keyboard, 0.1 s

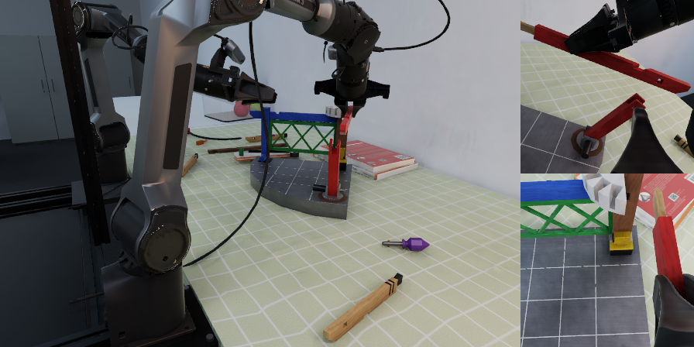R 195 128 752, 20 71 68, 95 2 -30, 10. L 18 90 707, 95 19 -23, -17 -31 -93, 29. Camera 337, 0 34 94, 100 0 0

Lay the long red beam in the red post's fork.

R> a4 r1 s1 x10 L> f2 w1 j1
